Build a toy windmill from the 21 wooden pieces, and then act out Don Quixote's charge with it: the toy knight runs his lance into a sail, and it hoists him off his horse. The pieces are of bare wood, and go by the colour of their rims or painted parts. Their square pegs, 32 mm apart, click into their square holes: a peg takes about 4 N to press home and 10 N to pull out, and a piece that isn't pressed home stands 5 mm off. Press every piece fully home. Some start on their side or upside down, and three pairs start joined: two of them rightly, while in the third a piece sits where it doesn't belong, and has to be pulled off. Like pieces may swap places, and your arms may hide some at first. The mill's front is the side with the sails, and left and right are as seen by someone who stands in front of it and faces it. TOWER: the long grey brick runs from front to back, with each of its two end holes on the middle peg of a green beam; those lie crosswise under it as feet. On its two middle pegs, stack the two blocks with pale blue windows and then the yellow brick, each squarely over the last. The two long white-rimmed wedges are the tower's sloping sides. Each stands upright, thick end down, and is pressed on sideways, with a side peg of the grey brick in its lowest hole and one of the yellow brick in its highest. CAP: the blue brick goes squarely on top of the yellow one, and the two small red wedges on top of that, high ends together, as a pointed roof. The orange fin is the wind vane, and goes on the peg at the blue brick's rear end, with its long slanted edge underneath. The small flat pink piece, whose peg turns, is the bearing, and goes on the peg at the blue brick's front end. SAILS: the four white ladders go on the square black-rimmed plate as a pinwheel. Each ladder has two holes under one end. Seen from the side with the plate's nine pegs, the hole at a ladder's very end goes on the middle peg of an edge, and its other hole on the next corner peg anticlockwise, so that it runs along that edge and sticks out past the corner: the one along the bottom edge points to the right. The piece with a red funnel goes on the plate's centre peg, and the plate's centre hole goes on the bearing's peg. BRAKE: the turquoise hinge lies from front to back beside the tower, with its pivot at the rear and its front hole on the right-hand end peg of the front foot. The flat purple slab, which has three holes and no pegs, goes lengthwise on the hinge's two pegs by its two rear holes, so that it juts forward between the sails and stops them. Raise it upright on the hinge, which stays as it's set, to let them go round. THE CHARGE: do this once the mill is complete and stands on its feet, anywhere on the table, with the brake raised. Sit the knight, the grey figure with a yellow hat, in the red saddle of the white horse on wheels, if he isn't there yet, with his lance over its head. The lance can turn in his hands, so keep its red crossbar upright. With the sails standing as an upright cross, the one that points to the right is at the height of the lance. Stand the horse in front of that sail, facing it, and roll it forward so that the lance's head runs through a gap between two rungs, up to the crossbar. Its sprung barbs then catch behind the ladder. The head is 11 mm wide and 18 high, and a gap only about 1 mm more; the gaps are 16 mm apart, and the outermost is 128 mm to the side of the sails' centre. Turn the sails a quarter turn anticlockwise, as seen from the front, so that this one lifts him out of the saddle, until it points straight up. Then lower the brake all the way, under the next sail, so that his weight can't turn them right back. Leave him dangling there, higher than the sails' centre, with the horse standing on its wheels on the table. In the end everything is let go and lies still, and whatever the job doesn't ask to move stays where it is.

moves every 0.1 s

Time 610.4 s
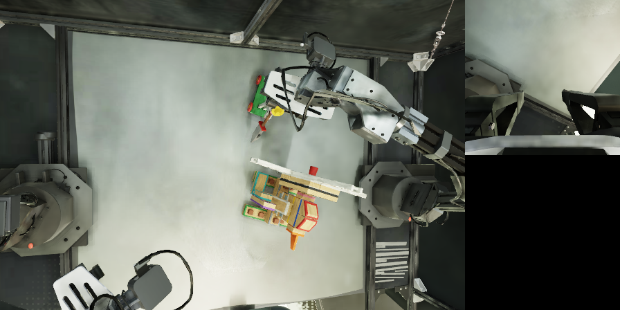C604 R558646277500600503405499531037 L468632190501600496449504586049

R499499499500500500464
R499499499500500500464
R499499499500500500464
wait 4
R500498500
R500497500
R499494500
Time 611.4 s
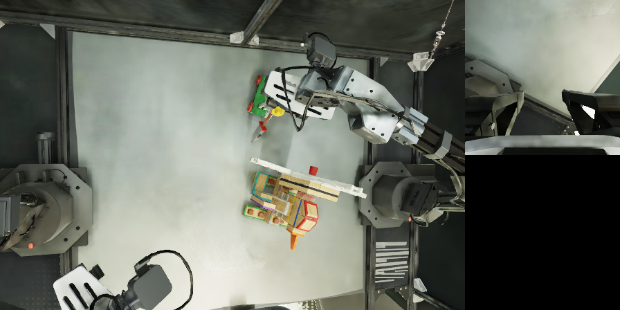C604 R559646277500600503405500532037 L468632190501600496449504586049

R499492500
R499490501498500502490
R500490502496500502490
R499492503492500504490
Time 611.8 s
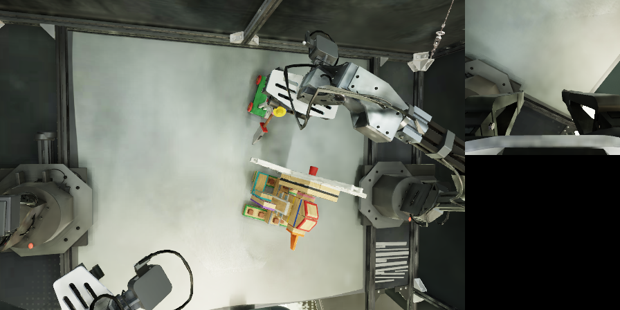C604 R558643277499600499405500532037 L468632190501600496449504586049

R501495505489500504490
R502498506487500505490
R502498506486500505490
R501499505485500506490
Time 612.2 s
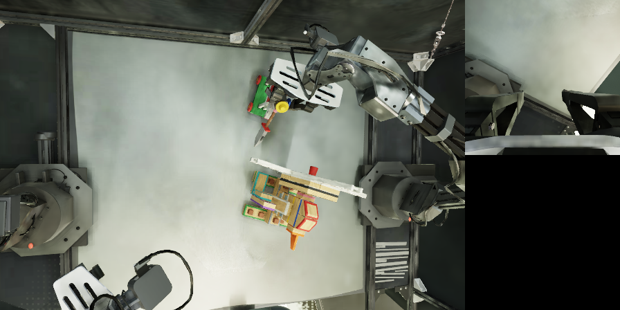C604 R559643278495599484405500532037 L468632190501600496449504586049

R500498505485500506490
R500497505485499506490
R500498505485499506490
R501497504484500506490
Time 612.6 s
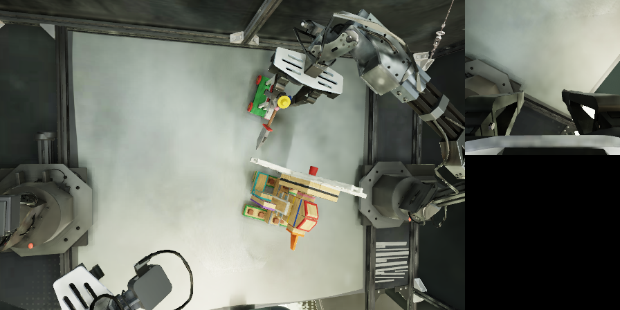C604 R559643280490594466405501531037 L468632190501600496449504586049

R501497504484500507490
R500497505484500507490
R500496505485500507490
R500495505485499507490
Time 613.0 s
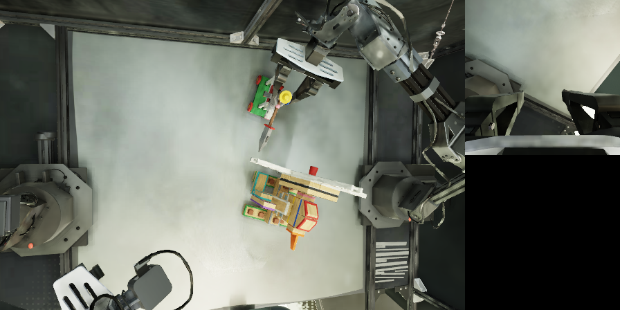C604 R560643281485585450405502531037 L468632190501600496449504586049

R500495504485499507490
R501495504486499506490
R501495504488499506490
R500495503491499505490
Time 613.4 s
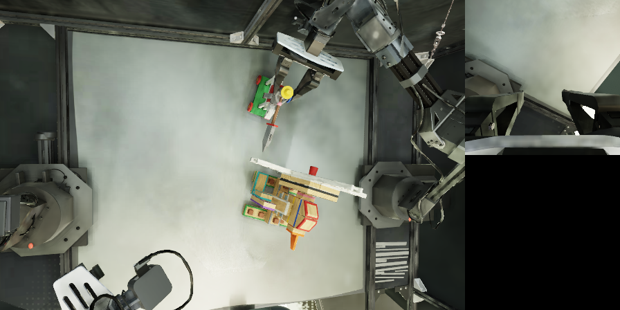C604 R561643282481575437405502531037 L468632190501600496449504586049

R499495502494500505490
R499495501496500504490
R499495501498500503490
R499496501
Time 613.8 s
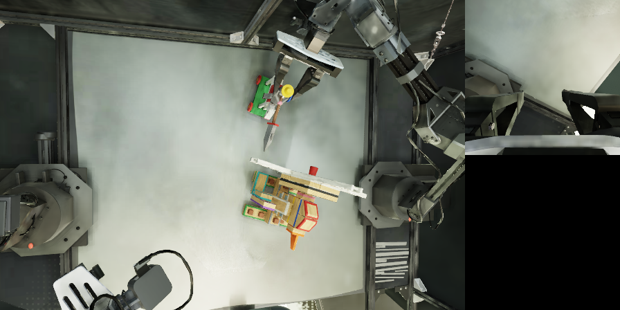C604 R560643282480572434405502531037 L468632190501600496449504586049

R500495501
R499495500
R500496501
R500497501
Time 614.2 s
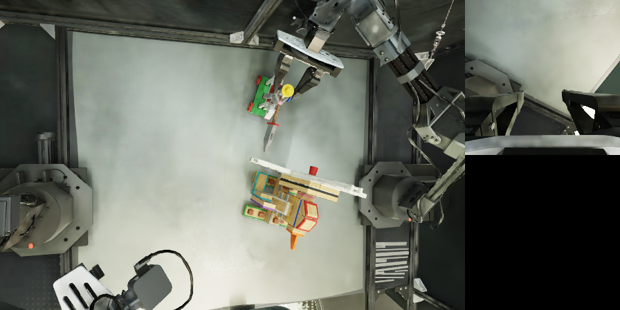C604 R560643282479572434405501531037 L468632190501600496449504586049

R500498500
R499497500
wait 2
R500500500
R500501500
R500503501499500501490
R500505502498501501490
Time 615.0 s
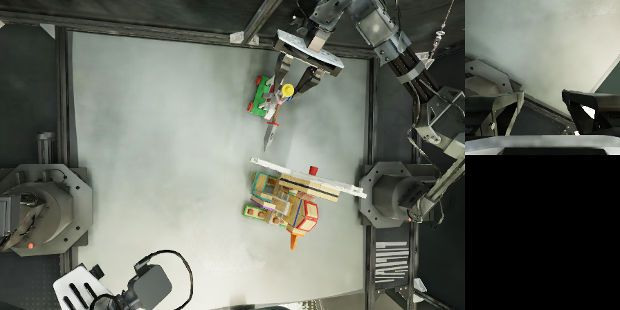C604 R560642283478571433405499531037 L468632190501600496449504586049

R501508503
R502510504497501500490
R502511504
R502511503
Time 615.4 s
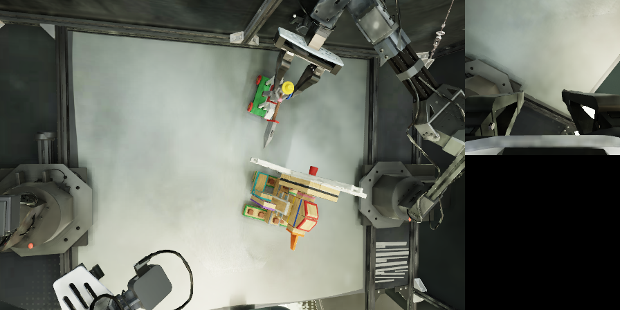C604 R561644284477570433405499532037 L468632190501600496449504586049

R501509503
R500509502
R500508501
R500507501
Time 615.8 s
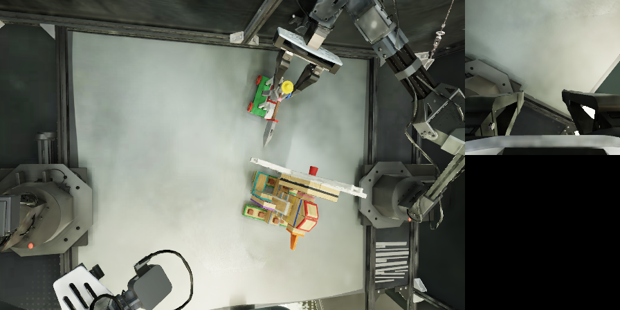C604 R561645285477570432405499532037 L468632190501600496449504586049

R500507500
R500507501
R501507501
R500507500
R501504500
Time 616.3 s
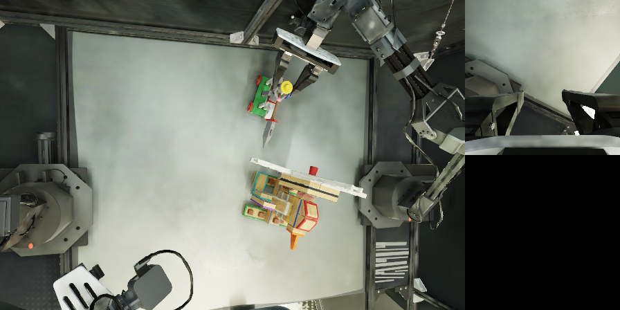C604 R561646285477570432405500532037 L468632190501600496449504586049

R500503500
hold
hold
hold
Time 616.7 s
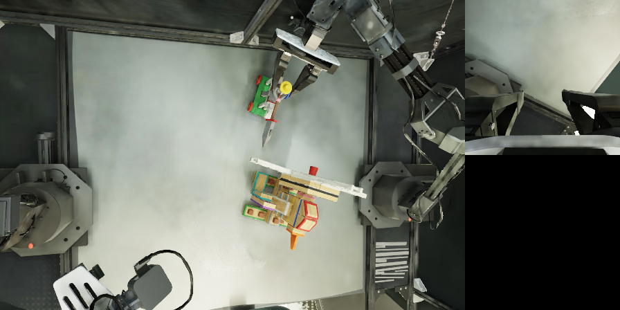C604 R561646285477569432405500532037 L468632190501600496449504586049

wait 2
R500500500500500500518
R500500500500500500518
R500500500500500500516
hold
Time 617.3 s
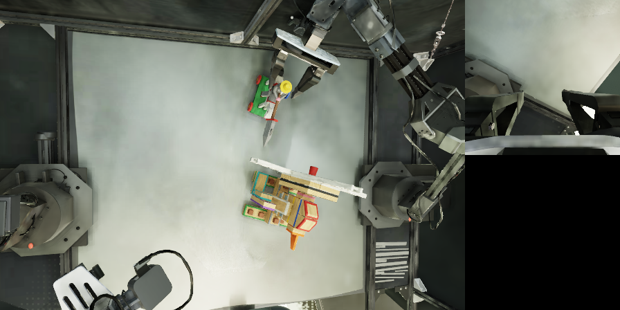C604 R561646285477569432405500532053 L468632190501600496449504586049

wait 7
R501498502
R502495504
R503491509
R504486513
